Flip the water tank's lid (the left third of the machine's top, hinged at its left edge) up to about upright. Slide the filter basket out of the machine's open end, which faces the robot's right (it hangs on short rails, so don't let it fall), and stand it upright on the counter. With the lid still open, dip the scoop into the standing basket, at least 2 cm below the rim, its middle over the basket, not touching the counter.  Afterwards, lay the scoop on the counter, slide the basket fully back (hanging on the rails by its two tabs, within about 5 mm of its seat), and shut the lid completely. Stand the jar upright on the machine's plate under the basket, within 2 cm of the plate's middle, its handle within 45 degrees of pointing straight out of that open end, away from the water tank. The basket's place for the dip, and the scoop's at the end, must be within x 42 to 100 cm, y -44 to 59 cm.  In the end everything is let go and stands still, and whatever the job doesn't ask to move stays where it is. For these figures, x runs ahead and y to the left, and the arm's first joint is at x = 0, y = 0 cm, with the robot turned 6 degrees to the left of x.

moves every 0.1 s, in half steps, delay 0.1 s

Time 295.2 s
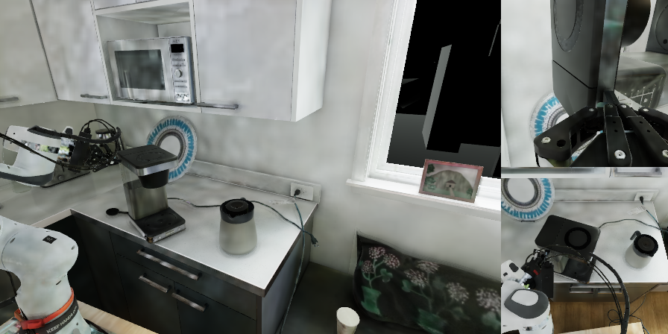C522 R362593504563547562468588466000e337534351

R520496531501504504500
R518498529501506504500
R516498527501506504500
R515500524501504504500
R513500524
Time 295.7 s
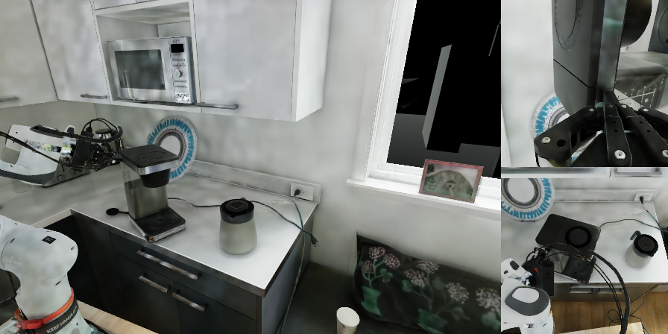C522 R363592505563547562468588466000e337533352

R513498524
R511498522
R507498517
R502498510
R497496504
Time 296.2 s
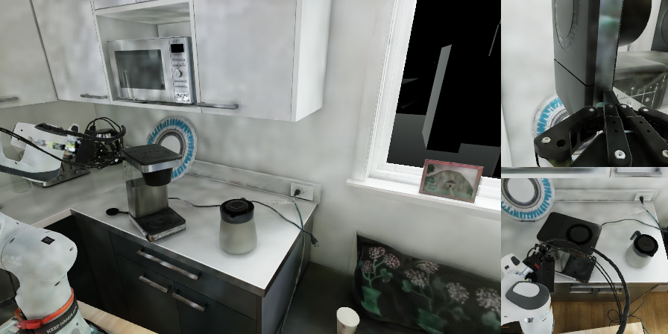C522 R365592508564547561466588467000e337532355

R496494499
R496492497
R496490497
R496488497
R496486497
R496484497
R496484497
R496484497
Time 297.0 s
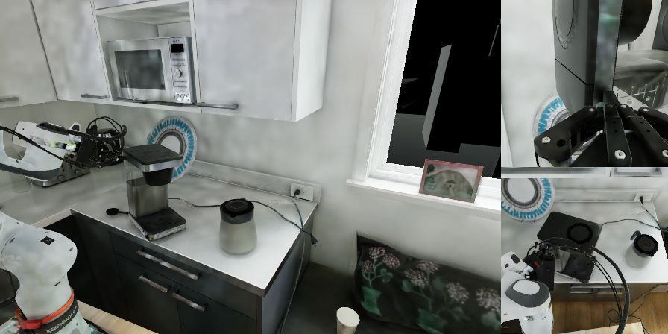C522 R366591509564547561465588467000e337532356

R496484497
R496482497
R496480497
R496478497
R494476497
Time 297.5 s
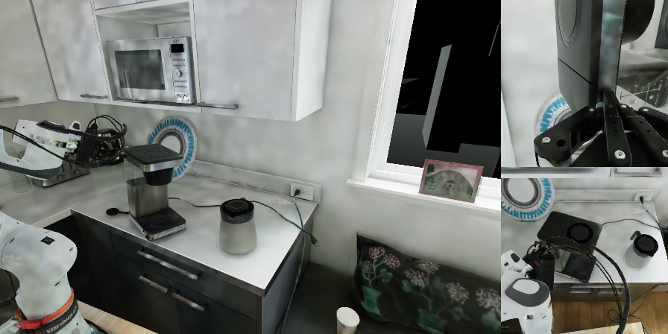C522 R366589510563547561465588468000e337532356

R494474497
R492472497
R492470501
R490468502
R485464506
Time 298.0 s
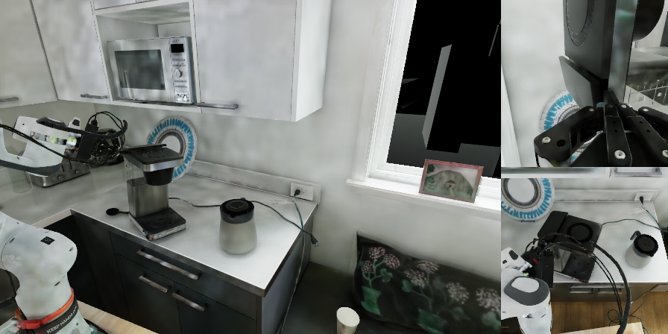C522 R366585511563546562466589469000e338532356

R480462509
R474462512
R467464517494502499500
R461470520494502499500
R500500500500500500500
